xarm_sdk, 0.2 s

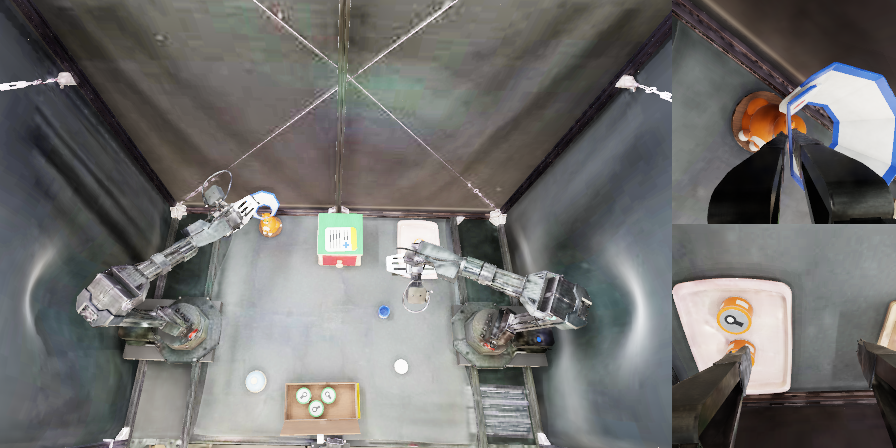R 162 -207 169, 11 0 -99, -1 100 0, 64. L 347 292 173, 61 -7 -79, 51 -72 47, 1. Camera -212 17 1258, 43 -1 -90, 1 -100 1
right.set_servo_cartesian([162.1, -206.6, 169.3, -179.7, 6.5, -179.5])
right.set_gripper_position(738)
left.set_servo_cartesian([346.7, 292.0, 173.3, 149.3, -23.8, 49.0])
left.set_gripper_position(16)

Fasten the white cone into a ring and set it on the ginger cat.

right.set_servo_cartesian([162.1, -206.6, 169.2, -179.7, 6.4, -179.4])
right.set_gripper_position(739)
left.set_servo_cartesian([346.4, 293.8, 166.8, 149.7, -22.9, 49.2])
left.set_gripper_position(0)
